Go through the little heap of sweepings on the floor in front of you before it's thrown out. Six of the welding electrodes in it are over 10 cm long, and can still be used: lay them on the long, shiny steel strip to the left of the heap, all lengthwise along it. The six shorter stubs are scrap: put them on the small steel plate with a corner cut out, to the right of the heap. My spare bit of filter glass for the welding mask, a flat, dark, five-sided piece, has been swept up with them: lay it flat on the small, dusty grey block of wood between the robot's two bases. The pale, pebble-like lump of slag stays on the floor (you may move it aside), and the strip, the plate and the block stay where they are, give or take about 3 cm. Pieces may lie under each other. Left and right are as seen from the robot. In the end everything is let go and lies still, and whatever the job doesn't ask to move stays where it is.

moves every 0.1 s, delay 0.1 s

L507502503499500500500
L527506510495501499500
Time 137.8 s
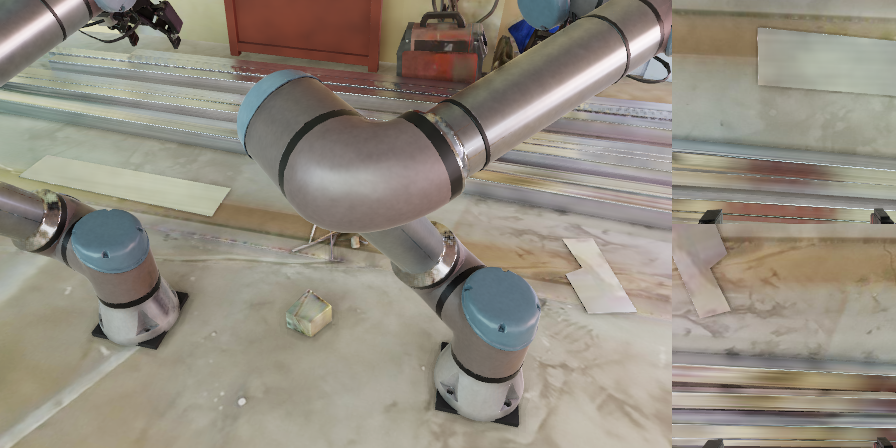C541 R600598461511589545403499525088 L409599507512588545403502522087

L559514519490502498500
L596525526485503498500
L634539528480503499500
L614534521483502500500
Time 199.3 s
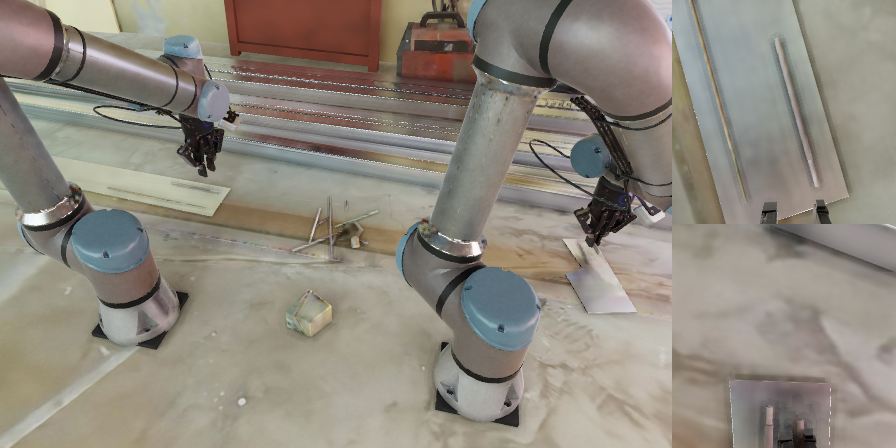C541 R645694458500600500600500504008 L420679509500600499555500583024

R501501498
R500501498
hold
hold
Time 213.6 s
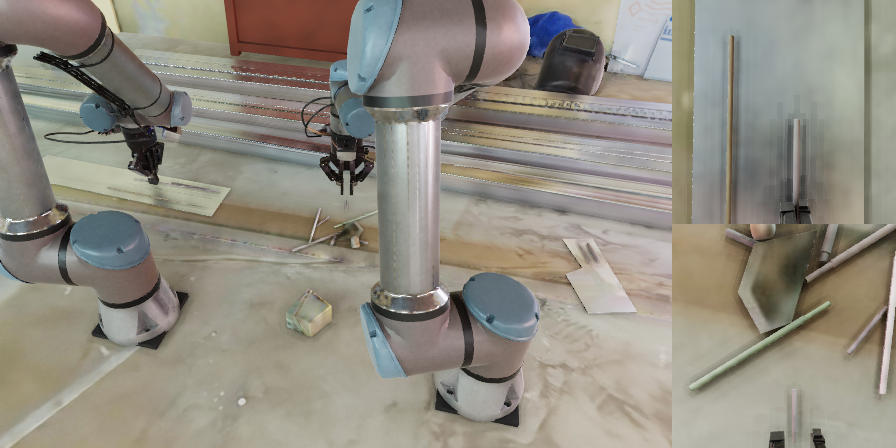C541 R506691502500600500400500505009 L379696522500600500530500596003

R500517490 L500506500499500500510
R500518493 L500504500500500500510
R500520495 L500502500500500500510
R500518496 L500498500500500500505
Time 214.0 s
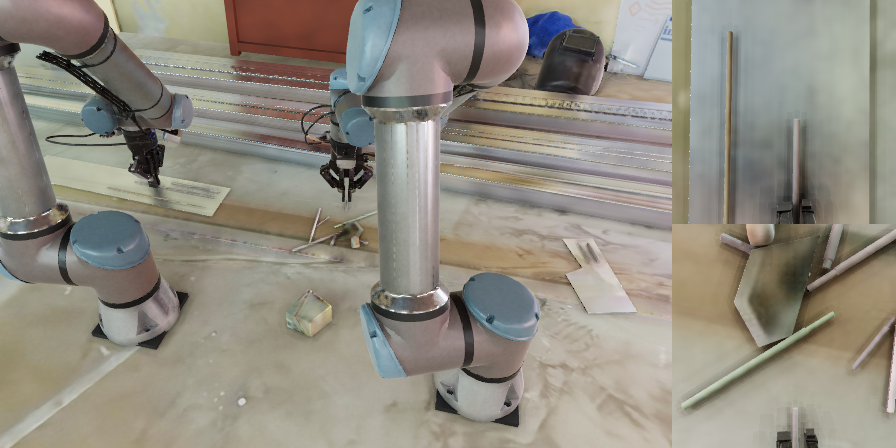C541 R506695500500600500400500505010 L379698522500600500530500596016

R500515498 L500494500
R501511498 L500489499
R501507499 L500484500
R501504498 L505482501500502500511
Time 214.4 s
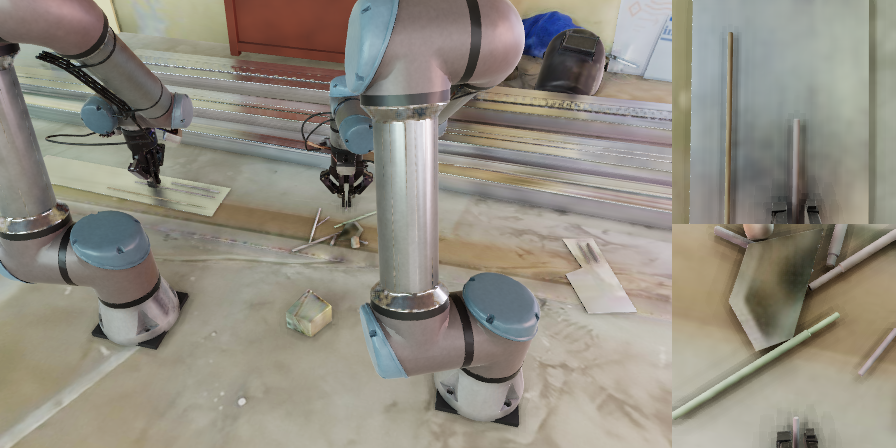C541 R506698500500600500400500505010 L379696521500600500530500596013

R501503499 L509483502500505500512
R501502499500500500491 L514484502500507500512
R500501499500500500491 L518484502500509500512
R500501499500500500491 L519485502500509500506
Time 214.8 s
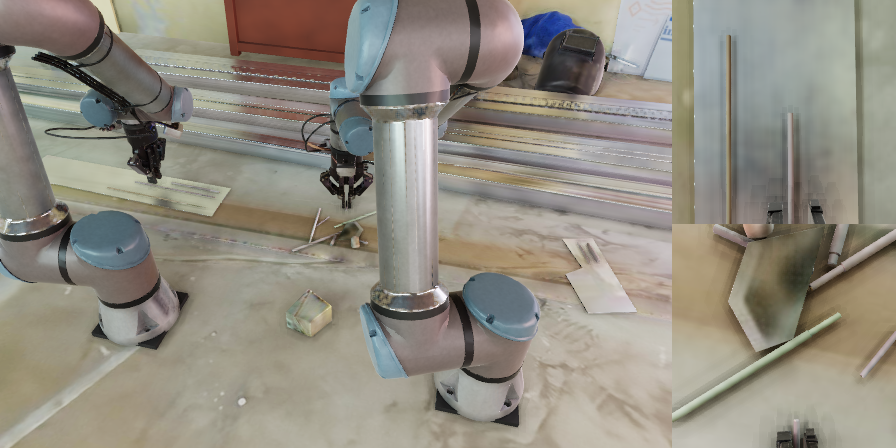C541 R506699500500600500400500505010 L381692522500600499533500594024

L520485502500509500500
R500500499500500500495 L515488502500507500500
L515489501500507500500
R500500500 L514490501500507500500
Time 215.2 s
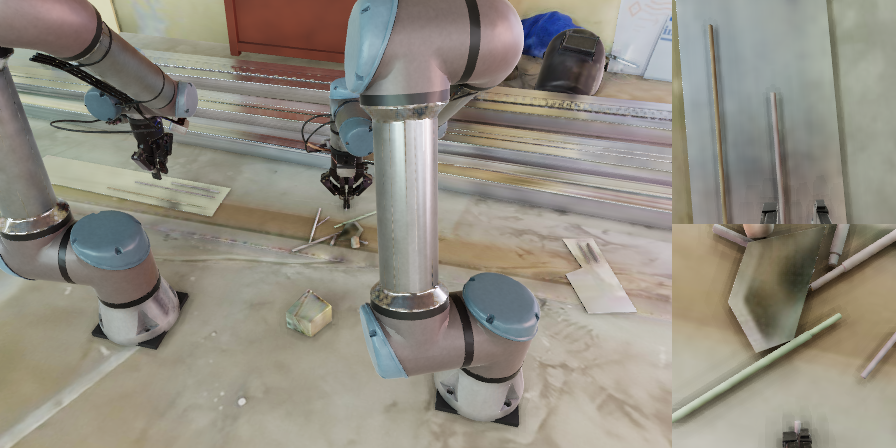C541 R506699500500600500400500505003 L385689522500600499540501592024

L513490501501507500500
R500497500 L515489501501507500500
R500494499 L516488501501508500500
R500488499 L518487501500509500500
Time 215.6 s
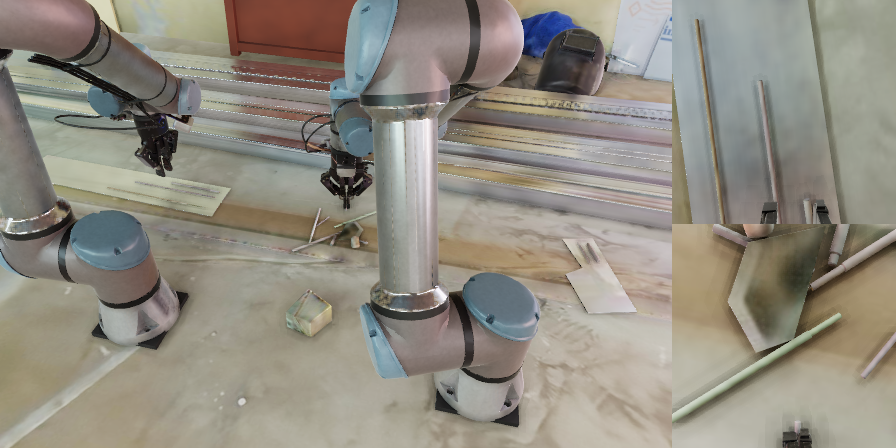C541 R506699500500600500400500505003 L389687522500600500545500589024

R500483500 L519486501500509500500
R500478501 L520485501500510500500
R500475502 L520485500500510500500
R500480502 L516488500500508500500
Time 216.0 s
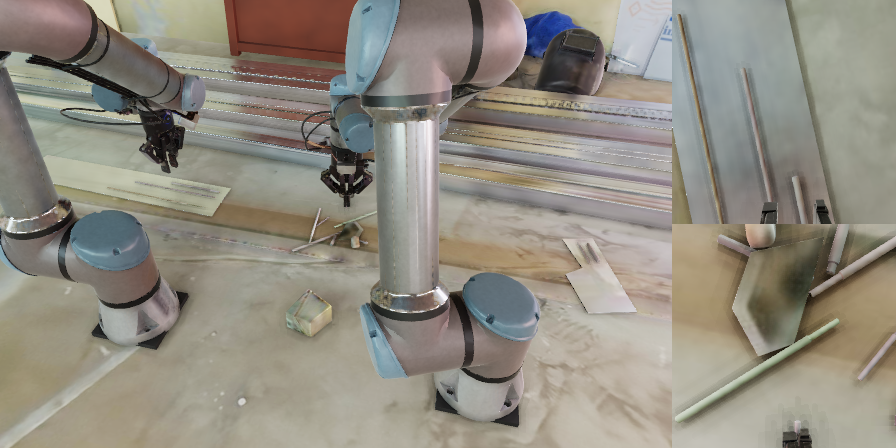C541 R506696499500600500400500505003 L393684522500600500552500586024

R500485502 L511492500500505500500
R500490502 L507495500
R500493502 L504497500
R500495502 L502498500
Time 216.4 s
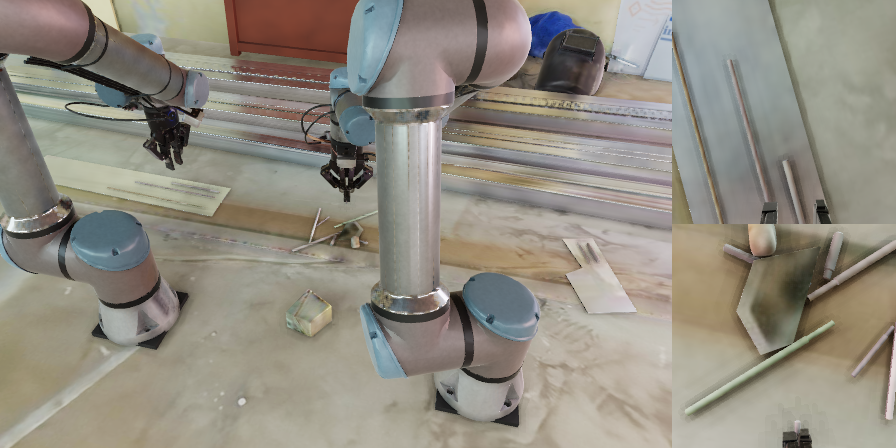C541 R506692499500600500400500505003 L395683522500600500555500583024

R500498502 L501498500
hold
hold
hold
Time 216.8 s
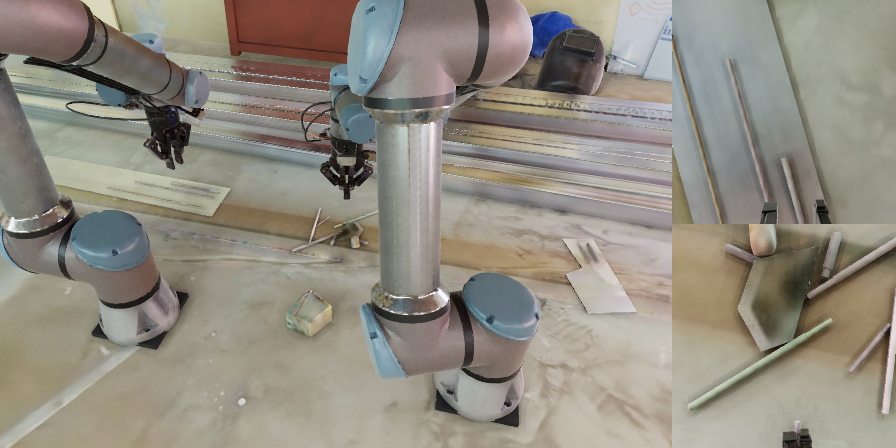C541 R506691500500600500400500505003 L396682522500600500555500583024

hold
hold
hold
R500502499
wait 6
R504499500500502500498
R515499502500507500498
R533498505500515500498
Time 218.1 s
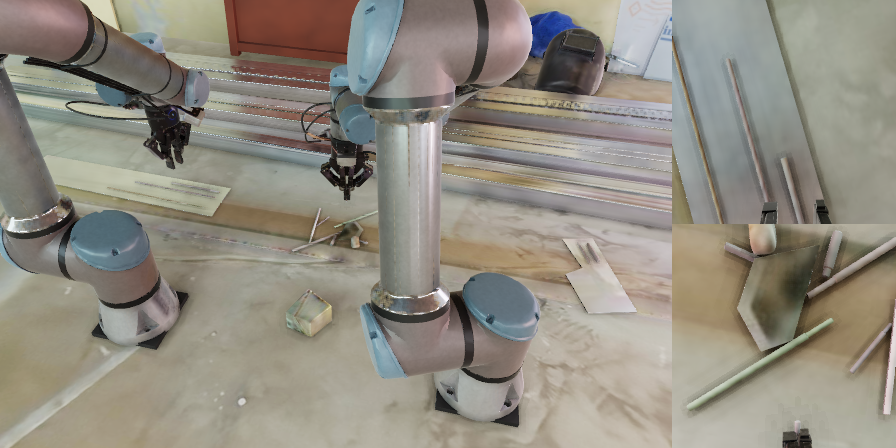C541 R506692500500600500400500506003 L396682522500600500555500583024

R556496507500525500498
R579495507500536500498
R600495505500546500498
R619495499501556500498
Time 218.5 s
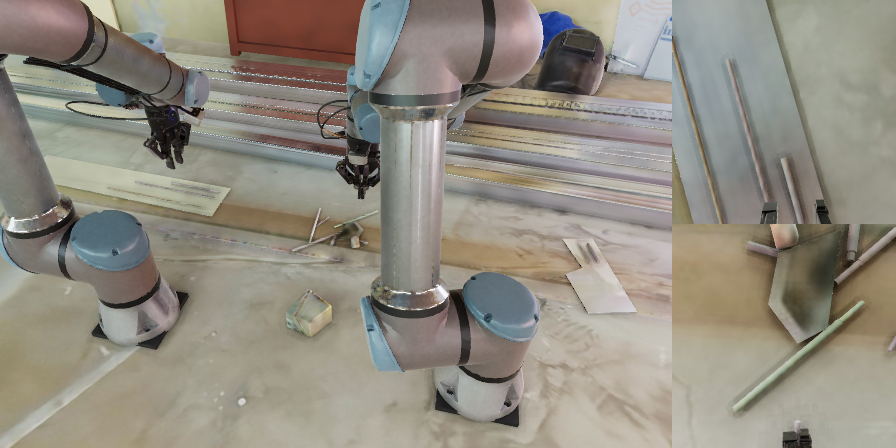C541 R521692501501600499404501528003 L396682522500600500555500583024

R634495490501564500498
R607496489501552500498
R614497479501557500498
R620497468501562500498
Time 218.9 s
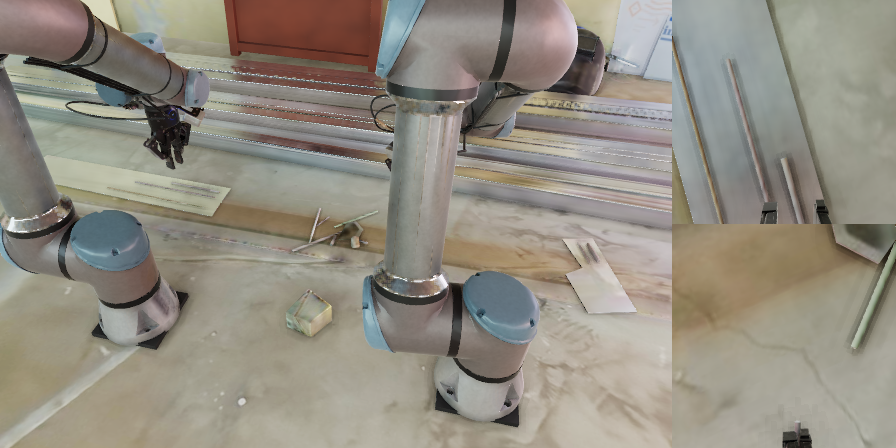C541 R550691499500600499428501569003 L396682522500600500555500583024

R633498455501572500498
R606498460500558500498
R608499449500563500498
R607500437500568500498
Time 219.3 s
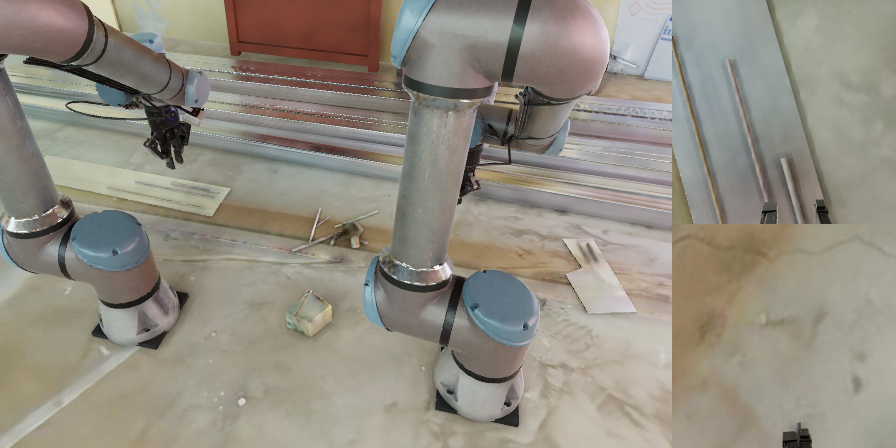C541 R578691489500600499473501596003 L396682522500600500555500583024

R612501423500576500498
R587501436501561499498
R583502428501564499498
R576503421501566499498
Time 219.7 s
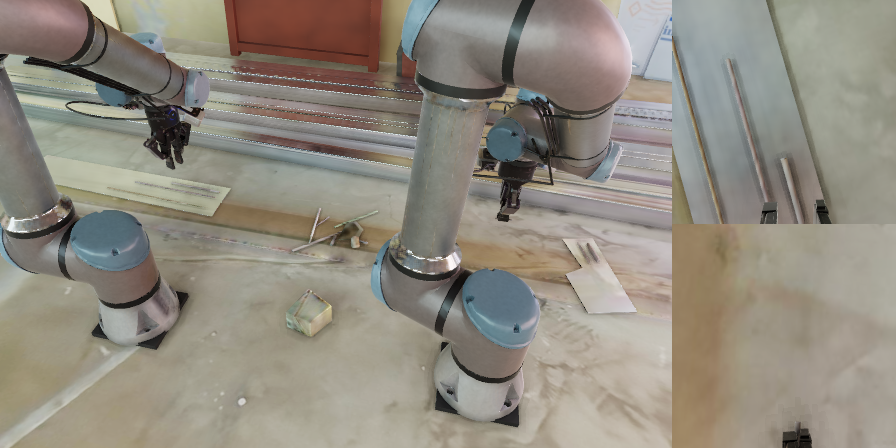C541 R602691473500600499529501596003 L396682522500600500555500583024

R574504412500571500498
R568504406500574500498
R559505406500572500498
R548505411500567500498
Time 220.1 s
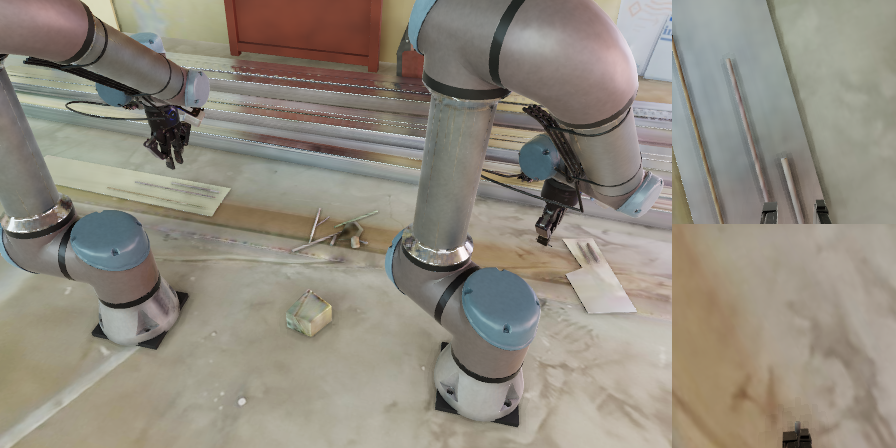C541 R620692452500600499578501563003 L396682522500600500555500583024

R537505420500560499498
R527505431500552499498
R519504445500542499498
R513503460500530499498
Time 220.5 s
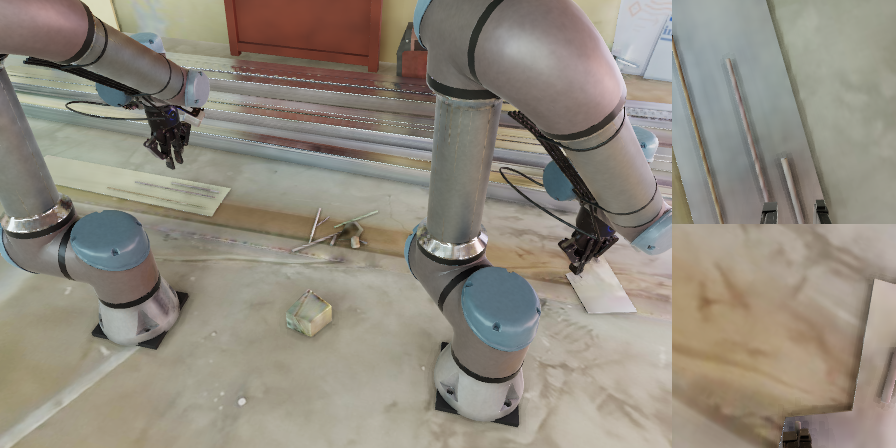C541 R628694433500600499598500519003 L396682522500600500555500583024

R508502475501519500498
R505501486501511500498
R503500493501506500498
R502499497
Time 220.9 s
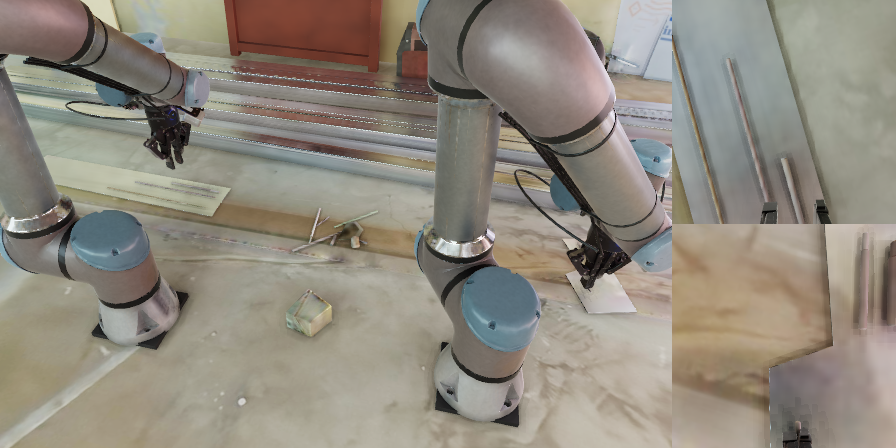C541 R630694427499600500600501504003 L396682522500600500555500583024

R502499499
hold
hold
hold
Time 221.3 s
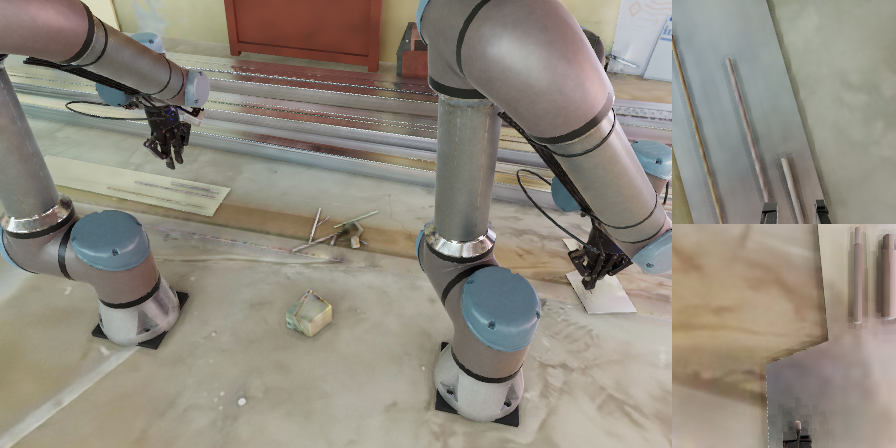C541 R630694426500600500600500502003 L396682522500600500555500583024

hold
L505500500500503500500
L520501499500510500500
L543503497500522500500
L571505493500535500500
L597506486500549500500
L620508474500561500500
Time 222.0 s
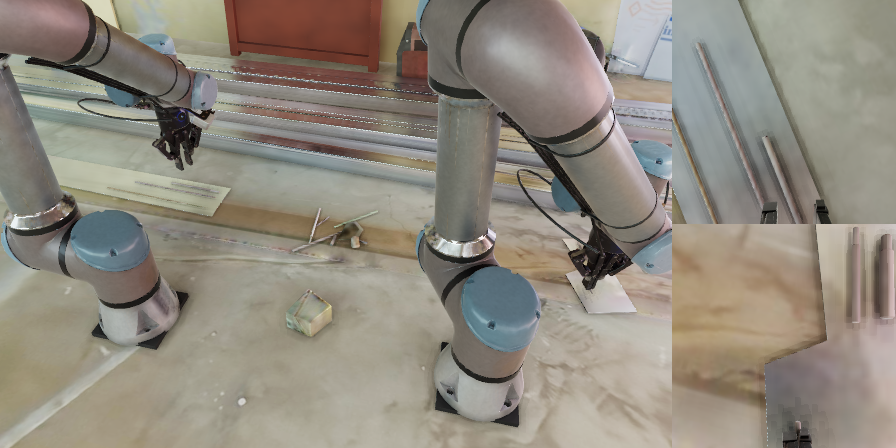C541 R630694426500600500600500502003 L407683521500600499571500570024

L598506476500551500500
L608507464500558500500
L615508451500564500500
L593506457500552500500
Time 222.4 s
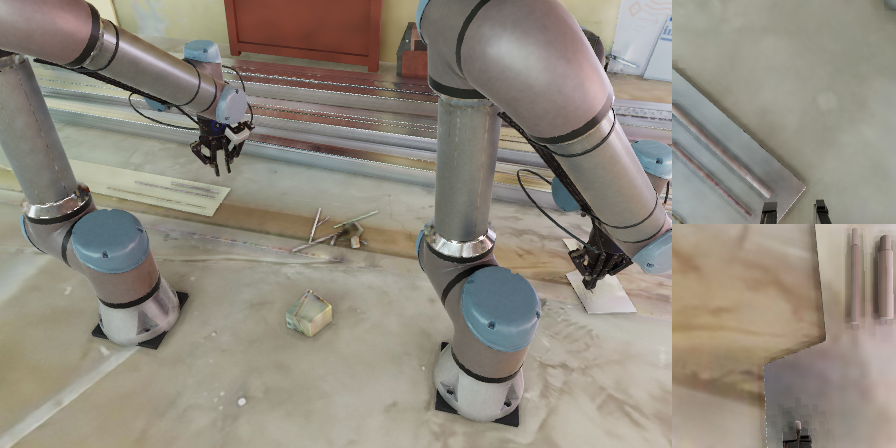C541 R630694427500600500600500502003 L434685514499600499596501529024

L601507443500560499500
L604508429500566499500
L582506440500553499500
L584507428500558499500
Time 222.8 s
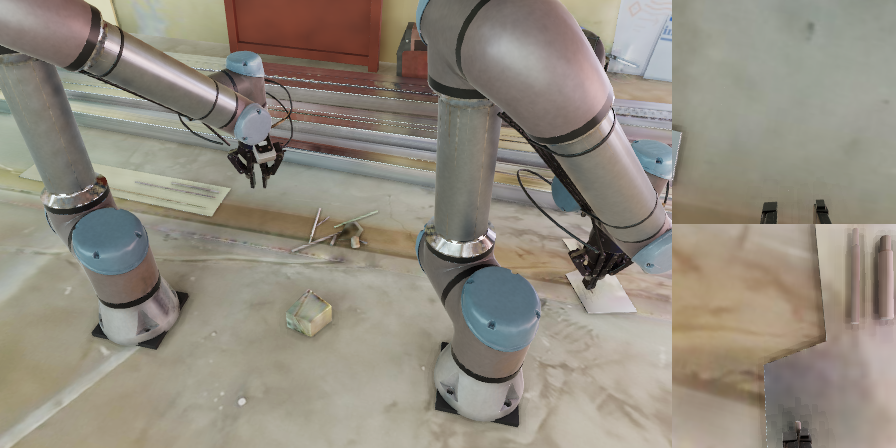C541 R630694427500600500600500502003 L458687500500600499598500479024

L580507420500560500500
L577507412500562500500
L570507411500561500500
L556506420500553499500
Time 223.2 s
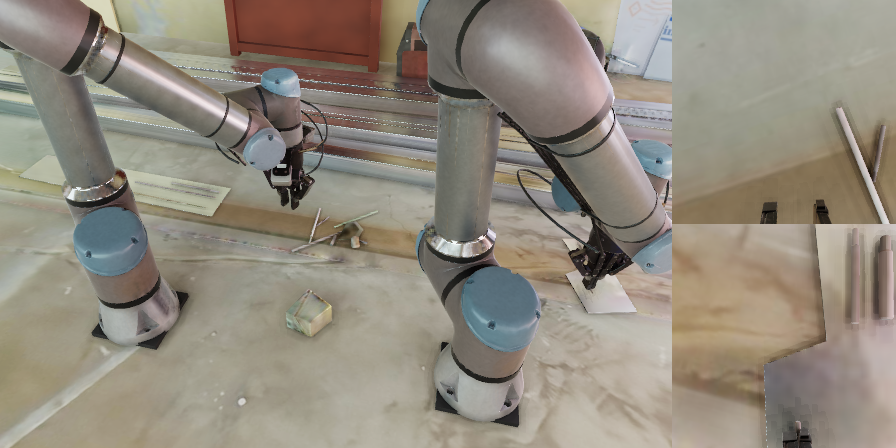C541 R630694427500600500600500502003 L477688481499600500576500435024

L540504438500540499500
L525502459500526499500
L514501476500515499500
L508500487500508500500
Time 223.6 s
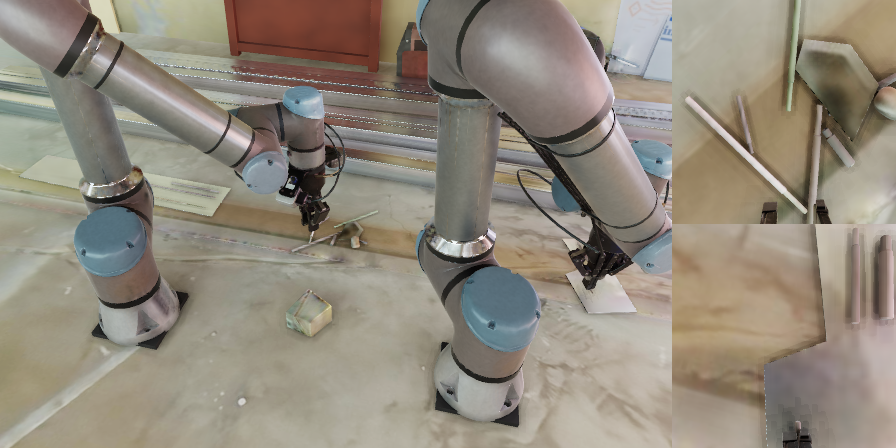C541 R630694427500600500600500502003 L486690467500600500552500415024

L504500494500504500500
L502500497
L501500498
hold
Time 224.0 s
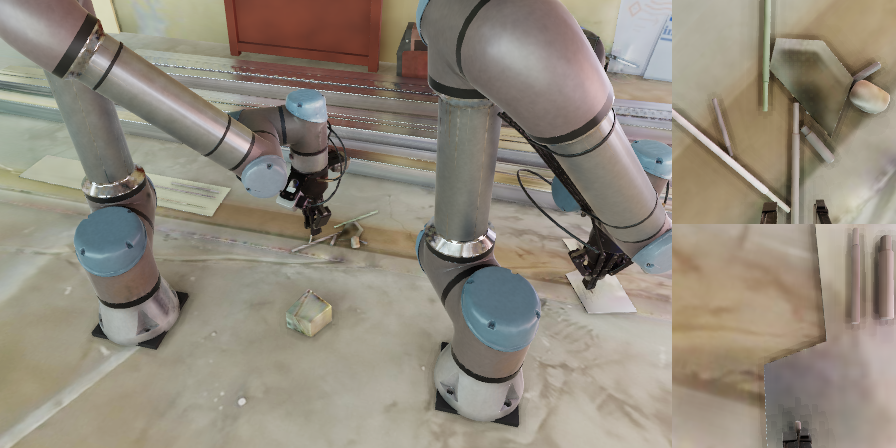C541 R630694427500600500600500502003 L486690466500600500549500413024

hold
hold
hold
hold
R500503500 L504503503500499500488
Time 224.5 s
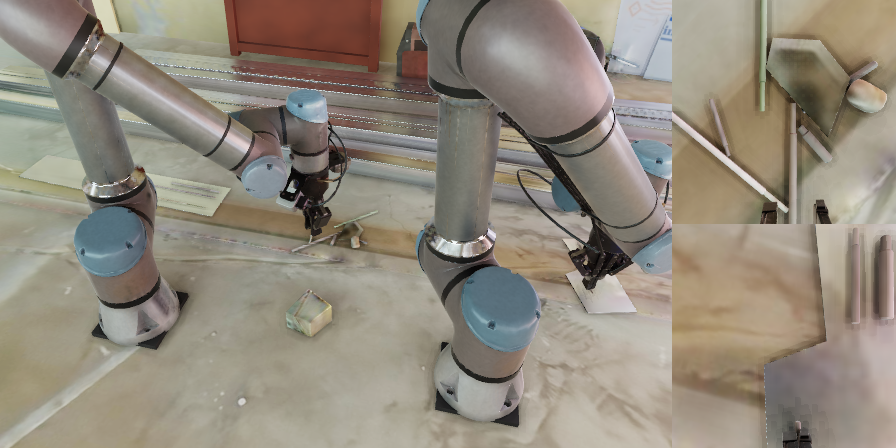C541 R630694427500600500600500502003 L487690465500600500549500413024

R501506501499499500498 L507506505500499500488
R501508501 L510510506500499500488
R501510501 L511512507
R501510501 L510515506500500500494
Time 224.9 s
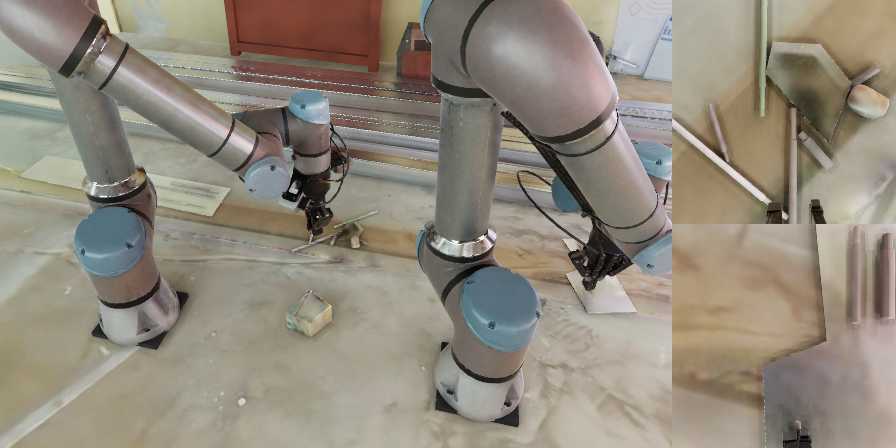C541 R631695427500600500600500503003 L488691466499600500549500413012

R500509501 L509517506
R500506501500499500514 L506518504
R500504501500499500510 L504520503
R500502500500499500510 L502517502
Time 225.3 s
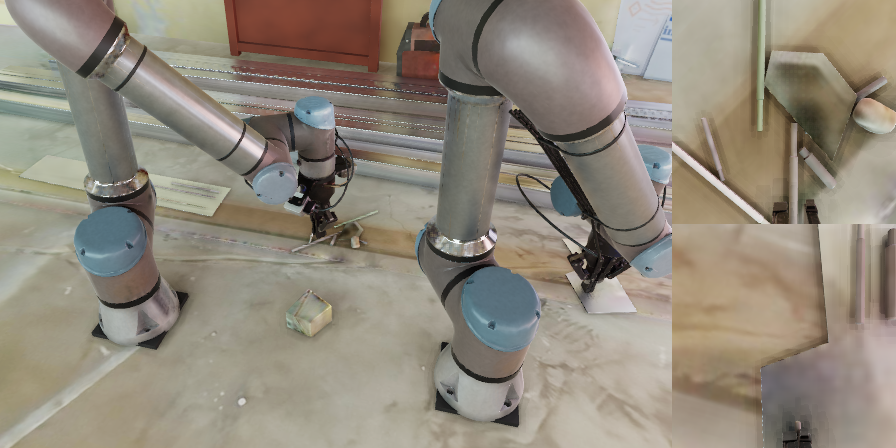C541 R631697427500600500600500503003 L490695467500600500549500413012

R500502501500500500510 L500515501
R500498500500500500505 L500510501
R500494500 L499507501
R500488500 L500504501
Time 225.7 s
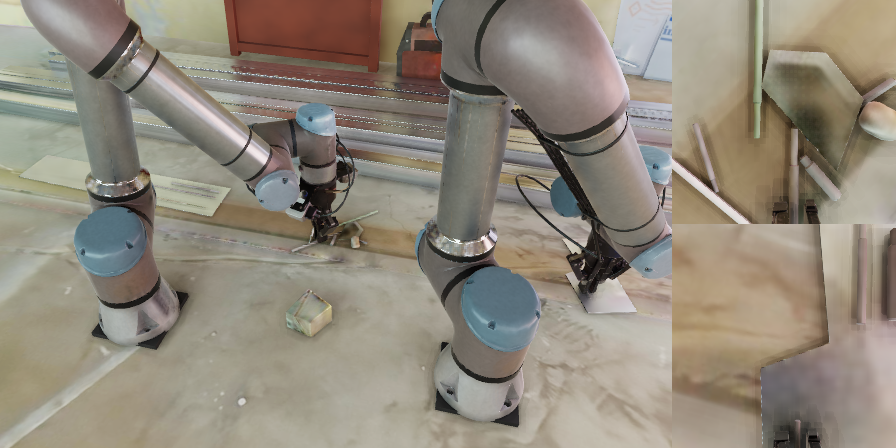C541 R631698427499600500600501504013 L491698467500600500549500413012

R500484500 L500503501
R499482505501497499512 L499502501500500500488
R497482509501494499512 L499501500500500500488
R494483513501491499512 L499501500500500500488
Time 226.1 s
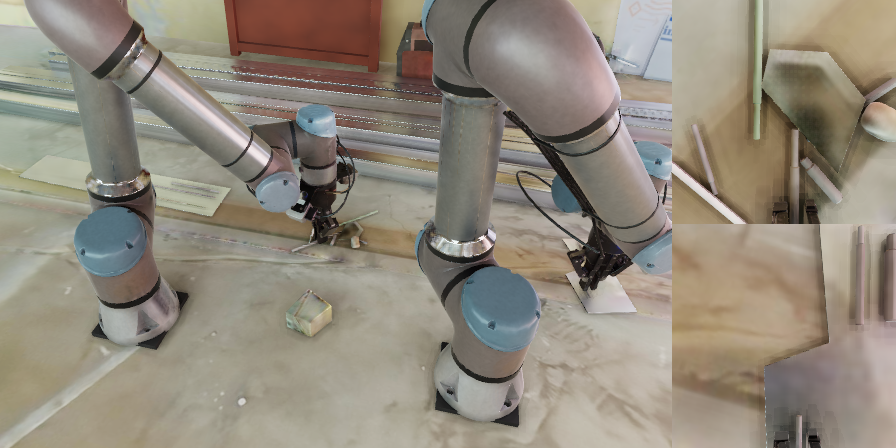C541 R630694427499600500600501505013 L491699468500600500549500413012

R493484515500490500512
R494488512500492500506 L500500500500500500493
R494489512500492500500
R494489511500492500500
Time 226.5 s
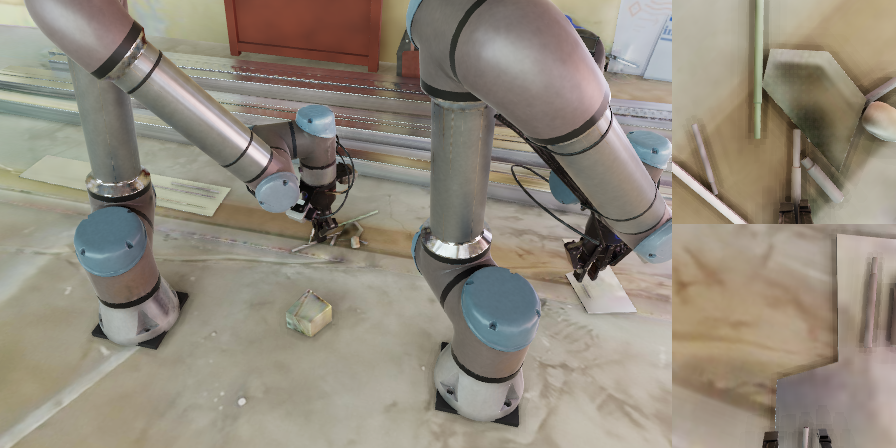C541 R628691430499600500599501512025 L490699468500600500549500413004

R495490511500493499500
R494488512500492499500 L500497500
R493487514500491499500 L500494500
R492486515500490500500 L500488500
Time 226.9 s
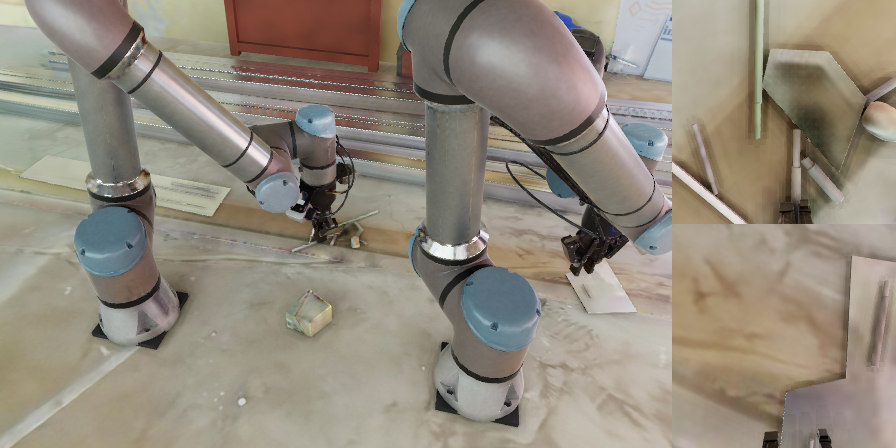C541 R627689433500600500598500519025 L490699468499600500549500413004

R491486516500489500500 L500483500
R490485516500488500500 L501479500
R490485517500488500500 L501477500
R492488513500491500500 L501481500
